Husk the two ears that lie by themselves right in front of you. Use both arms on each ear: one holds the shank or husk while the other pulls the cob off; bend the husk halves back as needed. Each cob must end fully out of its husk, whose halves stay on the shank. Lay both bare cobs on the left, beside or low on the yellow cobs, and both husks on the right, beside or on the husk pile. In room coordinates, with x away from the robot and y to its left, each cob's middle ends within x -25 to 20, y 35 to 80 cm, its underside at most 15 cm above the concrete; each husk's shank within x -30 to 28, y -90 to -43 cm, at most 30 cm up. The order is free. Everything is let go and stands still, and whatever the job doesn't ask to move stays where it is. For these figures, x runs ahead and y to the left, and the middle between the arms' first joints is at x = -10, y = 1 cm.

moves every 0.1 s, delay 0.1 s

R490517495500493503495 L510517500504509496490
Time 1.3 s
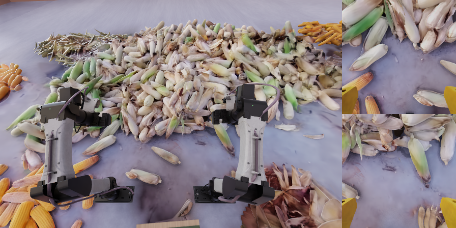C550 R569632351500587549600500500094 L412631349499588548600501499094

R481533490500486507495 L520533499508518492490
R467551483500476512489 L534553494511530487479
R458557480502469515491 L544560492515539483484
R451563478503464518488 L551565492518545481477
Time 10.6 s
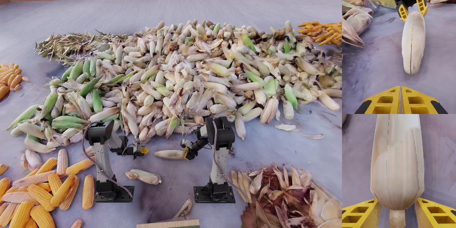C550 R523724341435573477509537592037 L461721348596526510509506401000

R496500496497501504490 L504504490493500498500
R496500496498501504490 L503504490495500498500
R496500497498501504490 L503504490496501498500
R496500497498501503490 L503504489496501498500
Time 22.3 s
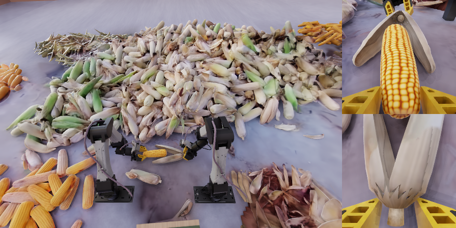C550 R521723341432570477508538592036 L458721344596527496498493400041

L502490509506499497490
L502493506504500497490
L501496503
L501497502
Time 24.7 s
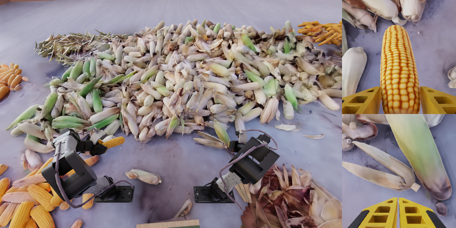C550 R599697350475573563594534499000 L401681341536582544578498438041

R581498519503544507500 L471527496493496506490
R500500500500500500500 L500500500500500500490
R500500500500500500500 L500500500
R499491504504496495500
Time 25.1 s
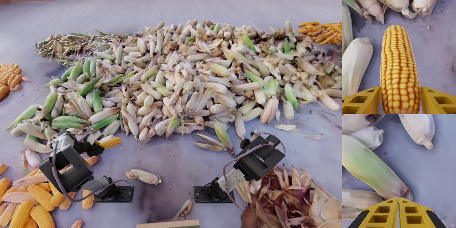C550 R615700351495575565587536466000 L397684341536582544581496441041

R511484512507499495500 L493504500499499503490
R503487509506498498500 L492506499497499504490
R502486510506498498500 L492507498497499505490
R501486510506497499500 L492507498496499505490
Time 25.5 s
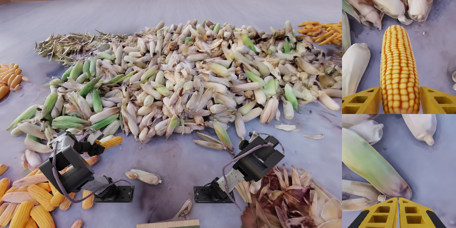C550 R616700351497576565588533466000 L398683342539580546580495441041

R501487510506497499500 L492507497496499505490
R501487509506497499500 L493507496496499504490
R502487509506498499500 L494506497496499503490
R502489507505498498500 L497505497497499502490
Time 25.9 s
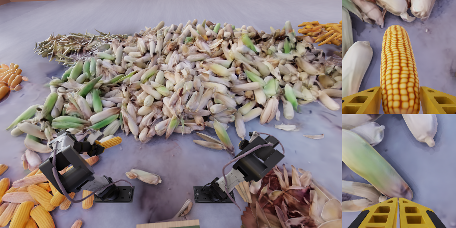C550 R616700351496575566588534467000 L397684342536582545581497441041

R502491505503499498500 L498503498
R501494503 L499502499
R502495501
R501497501
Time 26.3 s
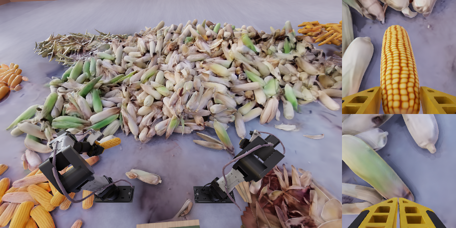C550 R616698353496573569589534469000 L396685341534583544581498441041

hold
hold
hold
R491498502496491497514 L495512498498500502490
R482496504493483493513 L488523496495499505490
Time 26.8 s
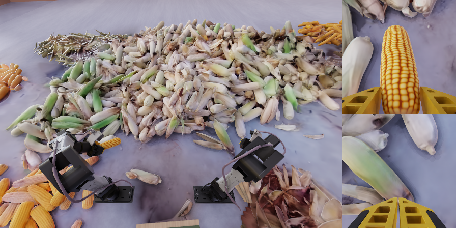C550 R616697353496573569589534469002 L395685341534583544581498442041

R472493508489472487529 L487530493493499507490
R468492508487465482520 L488533488491499506490
R468493509486460478530 L492527488493499504504
R469495508486459477521 L496523489495499502500
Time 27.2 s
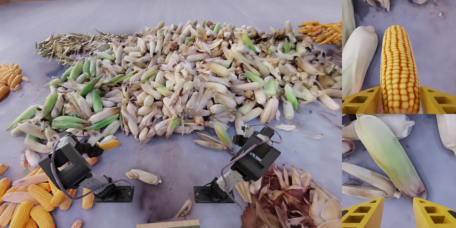C550 R605694356483580557596526493038 L391693341528587541582501442041

R470499507485458476528 L498519489497500501506
R470503506484458477519 L498518489
R471508506483458477516 L496519487
R472515506482458478507 L495520485
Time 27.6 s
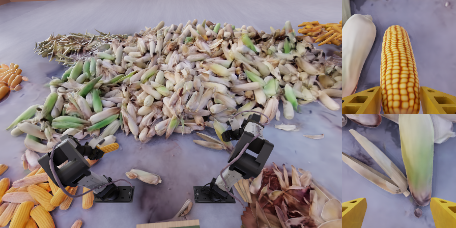C550 R591689361479590538594507535073 L389698340526588539583501444041

R472521505480458478510 L493527481
R473523505479458478507 L491532478
R476523505480460478510 L493539478
R479522505481462479507 L495546479497503501500
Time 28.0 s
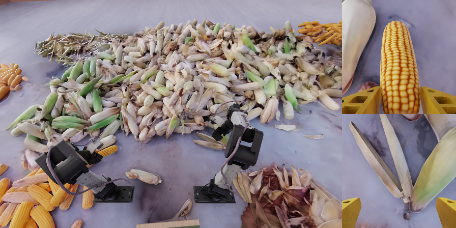C550 R578691366486598515569499572086 L385705335525588541584502446041

R486520502484468482506 L501545481497504499500
R491518501486474484500 L506541482496504498500
R500515497489484489500 L508536485496504498500
R505513495492491492500 L509533487496504498500
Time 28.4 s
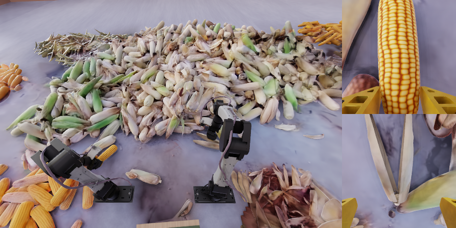C550 R570694369499600501543500590093 L381718332523588542584504446041

R507512492493496495500 L510523488496503498500
R506511492494497496500 L511515488496503498500
R505512492494498497500 L511509489497502498516
R504512492494498497500 L511508489497503498516
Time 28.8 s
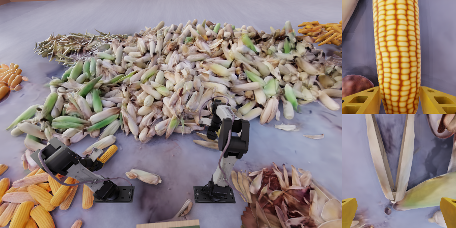C550 R570694369502600500539499592093 L381723332524588541583503445044

R503511493494498498500 L511507490497503498510
R502508494496499498500 L509507491496502499500
R501504497 L506506492496501499500
R500501498 L503504494497501500500
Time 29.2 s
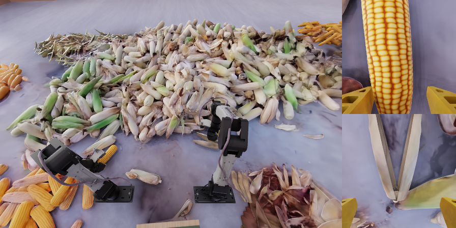C550 R571697368504600495537503593093 L383724330526588541582502443056

R499501498 L502503496
R499501498 L502502497
R499501498 L501501498
R499501498
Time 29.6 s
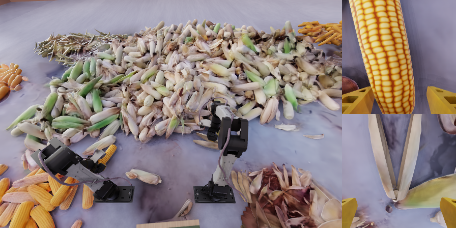C550 R571697368505600495537503593093 L383724329526589539582501443056

R499501498
hold
hold
hold
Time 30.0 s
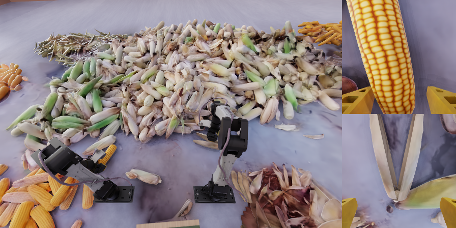C550 R571697367505600494537503593093 L383724329526589538582501443056

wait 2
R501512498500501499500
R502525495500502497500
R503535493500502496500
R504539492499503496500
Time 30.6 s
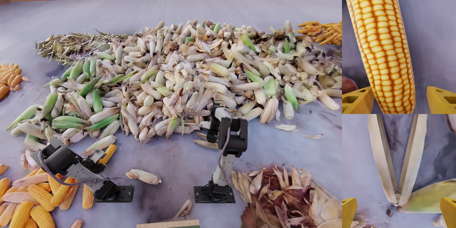C550 R571702367506600496537502593093 L383724329526589538582501442056

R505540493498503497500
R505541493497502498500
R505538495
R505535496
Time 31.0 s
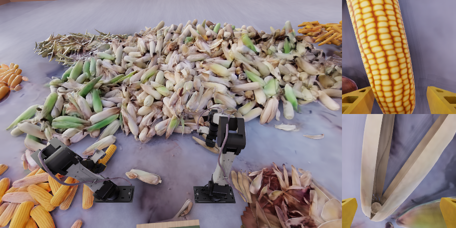C550 R572715365509600496538501592093 L383724329526589538582501442056

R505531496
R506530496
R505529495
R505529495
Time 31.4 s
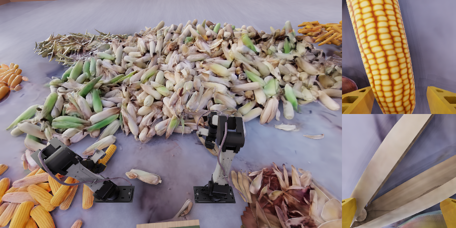C550 R572718365508600496538501592094 L383725329526589538582501442056

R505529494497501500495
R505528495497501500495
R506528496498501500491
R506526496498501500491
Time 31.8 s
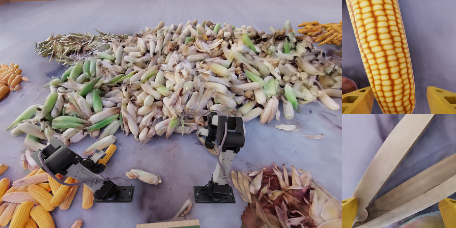C550 R572718364508600495538501592090 L383725329526589538582501442056

R506526497499501500491
R505525497498501500491
R507524498499501500491
R505523497499500500491
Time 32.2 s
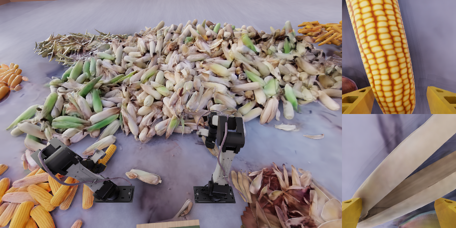C550 R572718364509599495539501592079 L383725329526589538582501442056

R507523499499501500491
R504522496498500500491
R505521495497500500491
R507521495497500500491
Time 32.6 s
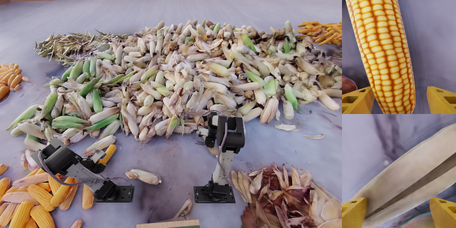C550 R572718365509600496540500592069 L383725329526589538582501442056

R505521495497499500491
R505521495497498500491
R505521495497498500491
R504521495497497500491
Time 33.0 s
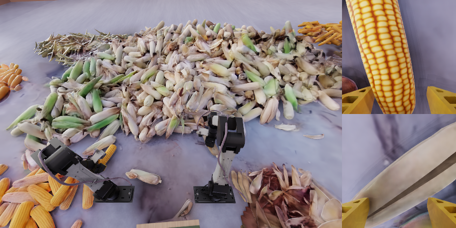C550 R572718364509600497541500591064 L383725329526589538582501442056

R504521495497497500491
R505521495497496500491
R505522495496496500491
R504522495496495500491
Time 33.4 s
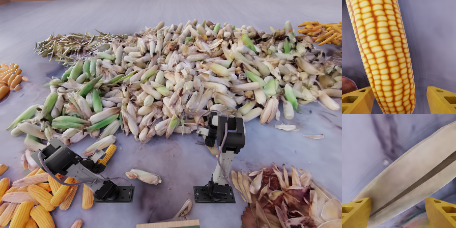C550 R572718365509600497543499590060 L383725329526589538582501442056

R504522495496495500491
R504522495496495500495
R504522495496494500495
R505522495496494500495
